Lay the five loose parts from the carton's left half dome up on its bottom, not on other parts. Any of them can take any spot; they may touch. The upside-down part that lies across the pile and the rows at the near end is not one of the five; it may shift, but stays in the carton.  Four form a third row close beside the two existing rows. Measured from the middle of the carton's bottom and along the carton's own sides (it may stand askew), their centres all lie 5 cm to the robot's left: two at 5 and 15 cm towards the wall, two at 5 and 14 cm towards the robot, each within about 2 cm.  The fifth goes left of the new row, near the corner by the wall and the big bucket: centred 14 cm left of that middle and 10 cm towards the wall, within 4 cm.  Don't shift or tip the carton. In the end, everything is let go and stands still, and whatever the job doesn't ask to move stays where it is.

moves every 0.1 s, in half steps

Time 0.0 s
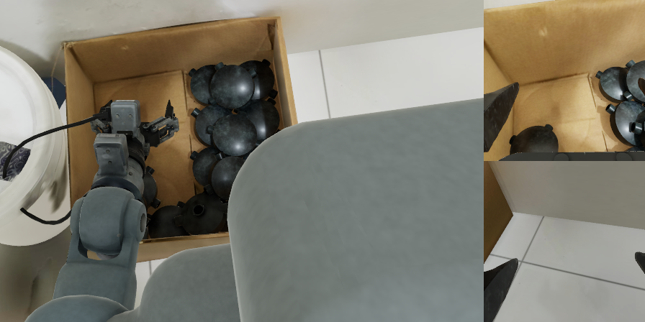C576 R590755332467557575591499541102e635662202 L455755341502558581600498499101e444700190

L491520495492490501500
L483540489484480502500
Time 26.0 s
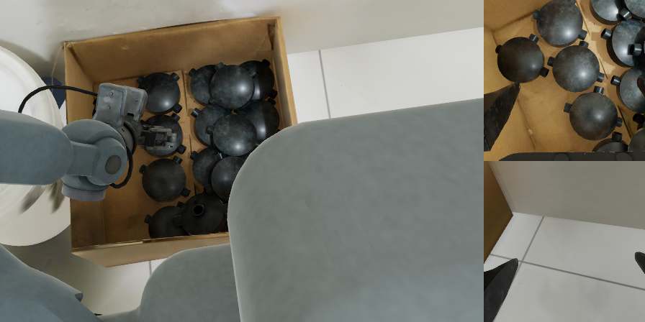C576 R590755332467557575591499541102e635662202 L454765331508589544598501479100e396623288

L495478503511494496500
L500492498
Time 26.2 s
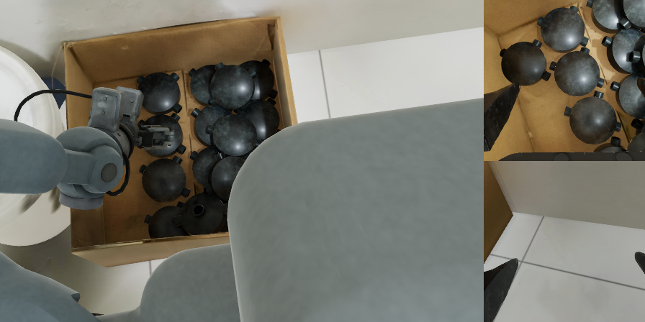C576 R590755332467557575591499541102e635662202 L454763331508588547598501481100e395623286

hold
hold
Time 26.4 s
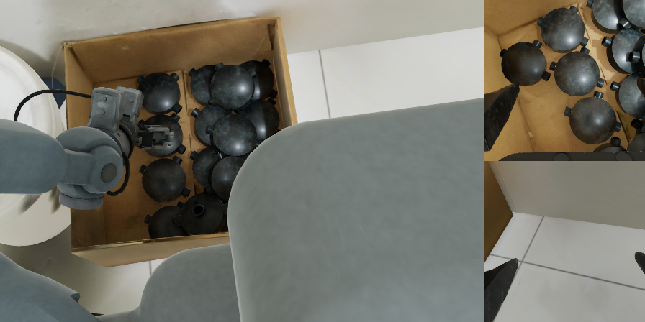C576 R590755332467557575591499541102e635662202 L454763331508588547598501481100e395623286

hold
hold
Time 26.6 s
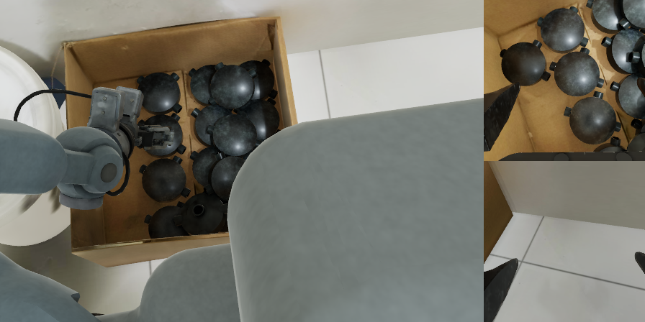C576 R590755332467557575591499541102e635662202 L454763332508588547598501481100e395623286

hold
hold
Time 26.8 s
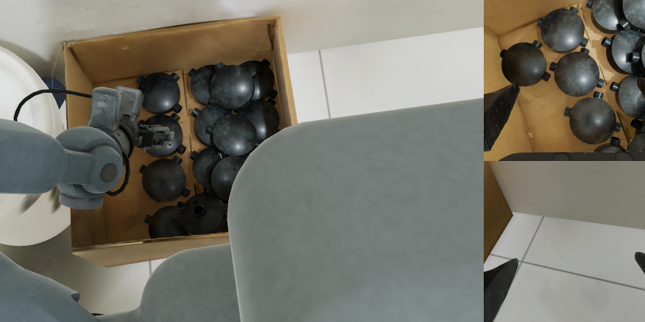C576 R590755332467557575591499541102e635662202 L454763332509588547598501481100e395623286

hold
hold
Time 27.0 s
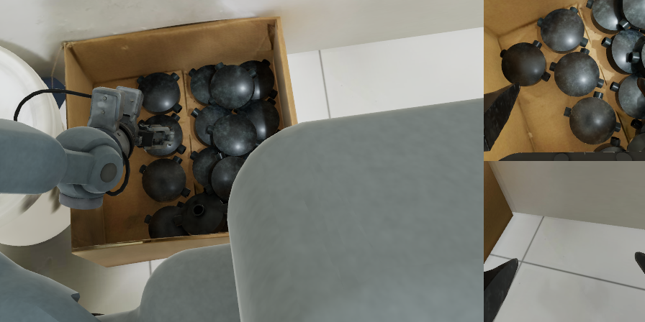C576 R590755332467557575591499541102e635662202 L454763332509588547598501481100e395622286

hold
hold
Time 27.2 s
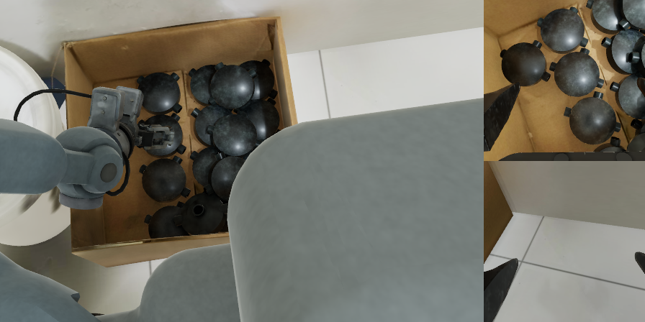C576 R590755332467557575591499541102e635662202 L454763332509588547598501481100e395622286

hold
hold
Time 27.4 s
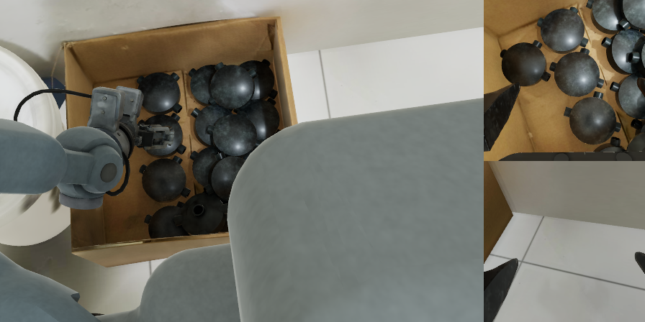C576 R590755332467557575591499541102e635662202 L454763332508588547598501481100e395622286

done
